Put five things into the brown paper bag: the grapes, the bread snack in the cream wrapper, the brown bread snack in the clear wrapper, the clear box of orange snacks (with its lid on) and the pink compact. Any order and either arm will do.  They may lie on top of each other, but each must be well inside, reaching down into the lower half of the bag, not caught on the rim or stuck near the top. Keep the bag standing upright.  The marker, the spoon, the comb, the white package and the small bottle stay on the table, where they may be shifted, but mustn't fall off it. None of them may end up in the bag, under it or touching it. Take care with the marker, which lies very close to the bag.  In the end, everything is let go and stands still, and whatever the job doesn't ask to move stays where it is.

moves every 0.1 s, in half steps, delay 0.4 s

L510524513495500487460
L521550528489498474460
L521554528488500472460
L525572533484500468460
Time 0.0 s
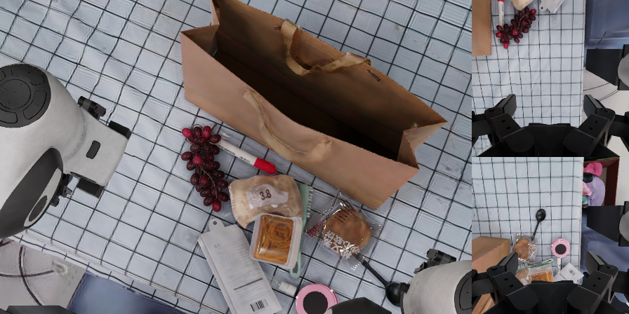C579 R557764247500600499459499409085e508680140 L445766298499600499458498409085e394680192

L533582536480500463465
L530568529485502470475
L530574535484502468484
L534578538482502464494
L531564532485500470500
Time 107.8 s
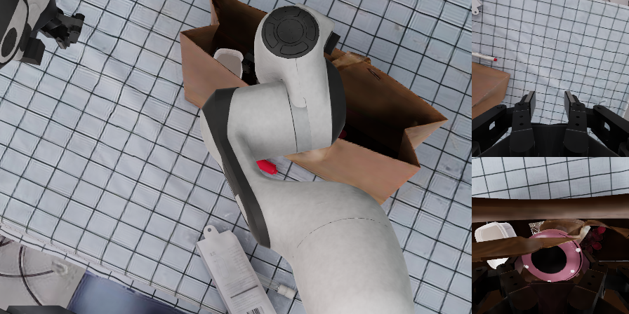C579 R519802333504600506586500448071e528689222 L434755339499600500402499521037e403672225

hold
R500500500498500501515
R500500500498500501515
R500500500498500501515
R500500500498500501509
hold
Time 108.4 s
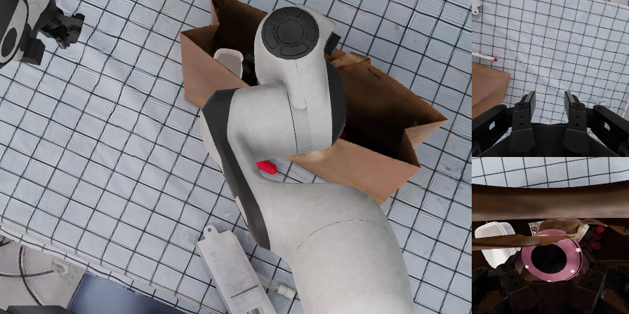C579 R519802333504600506586500448071e528689222 L434755339499600500402499521037e403672225

R498500501
hold
hold
hold
hold
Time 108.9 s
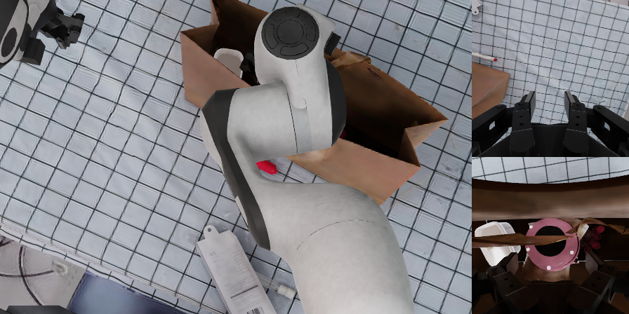C579 R519802333504600506586500448085e528689222 L434755339499600500402499521037e403672225

hold
R499456503
R499412503
R497372503
R496350500
R494344496
R496348495
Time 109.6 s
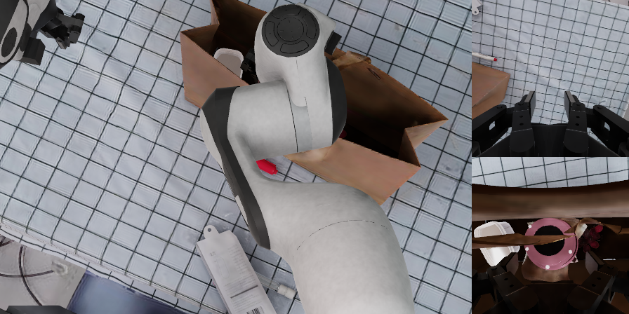C579 R520799333504600505585499448085e528687220 L434755339499600500402499521037e403672225

R496356491
R497362488
R502382458
R503398429498496505500
R506438406496496506500
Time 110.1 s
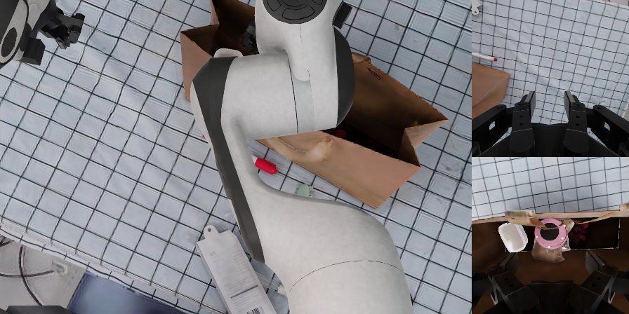C579 R519769333505600505585499447085e526682212 L434755339499600500402499521037e403672225

R507470393495496504500
R509498388
R507514384496496502500
R508520381496498502500
R509518388
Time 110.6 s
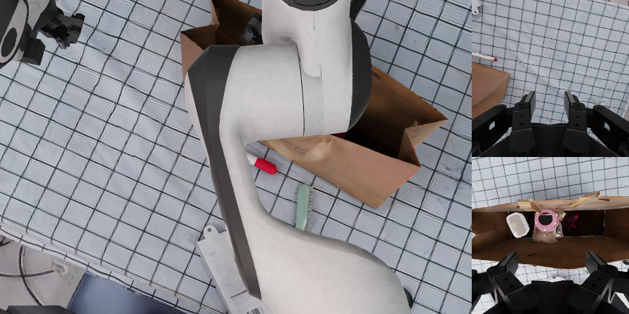C579 R519749324503600504585500447085e524677201 L434755339499600500402499521037e403672225

R511514413
R511512424501498502500
R512512436
R511514443
R511514450
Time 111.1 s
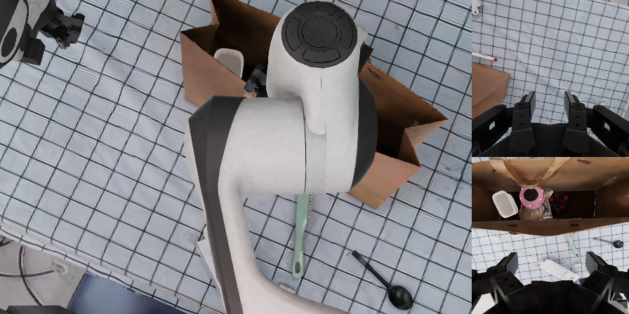C579 R520750306502600500585498448085e521673187 L434755339499600500402499521037e403672225

R510512457
R508510464
R508510468
R508510473503498503500
R508510473
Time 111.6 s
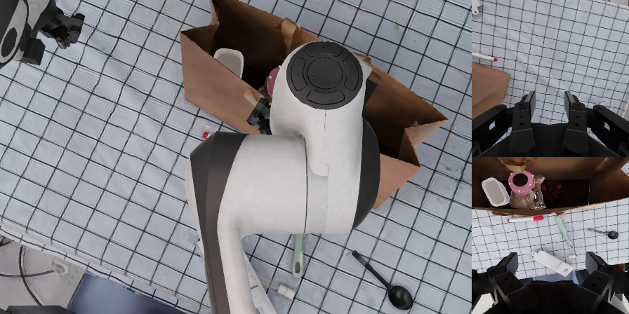C579 R520751297501600498585498448085e519672179 L434755339499600500402499521037e403672225

R507510475
R507510482
R507508486
R505508491
R506508493
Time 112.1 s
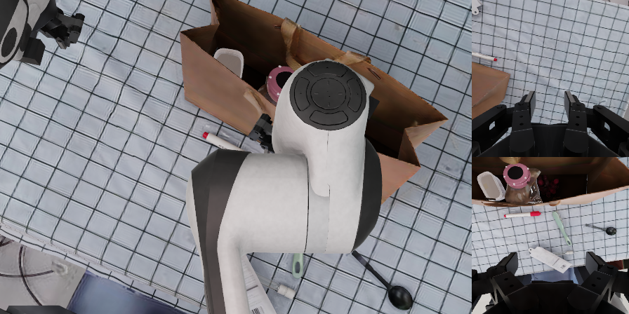C579 R520751293501600498585498448085e518672175 L434755339499600500402499521037e403672225

R506508493
R506508493
R505508496
R504506500
R503504501
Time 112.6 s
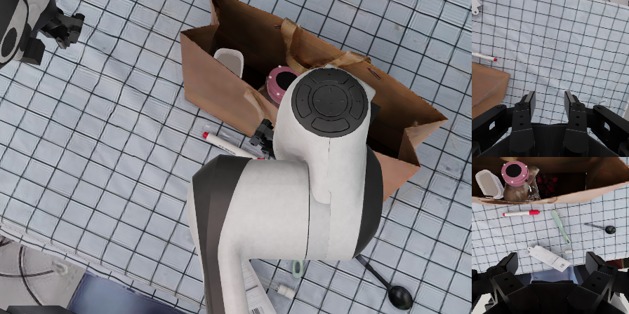C579 R521751291501600498585498448085e517672173 L434755339499600500402499521037e403672225

R501502502
hold
hold
hold
hold
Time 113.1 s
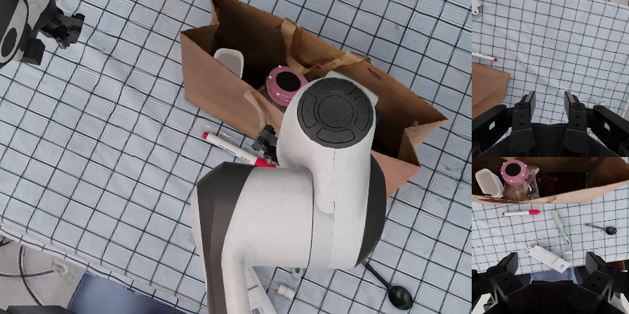C579 R521752290500600500586500448085e517672171 L434755339499600500402499521037e403672225

hold
hold
hold
hold
hold
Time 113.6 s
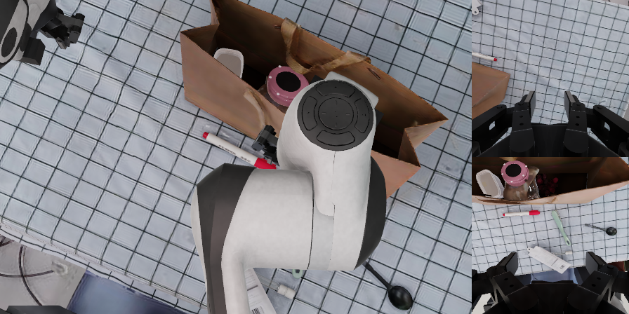C579 R521752290500600500586500448085e517672171 L434755339499600500402499521037e403672225

hold
hold
hold
hold
hold
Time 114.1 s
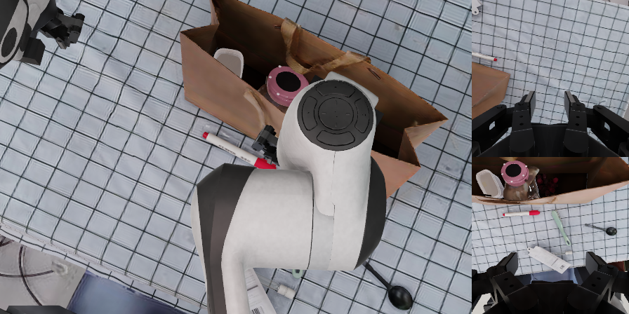C579 R521752290500600500586500448085e517672171 L434755339499600500402499521037e403672225

hold
hold
hold
hold
hold
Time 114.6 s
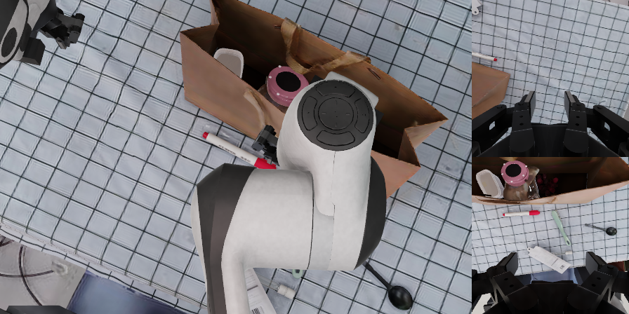C579 R521752290500600500586500448085e517672171 L434755339499600500402499521037e403672225

done
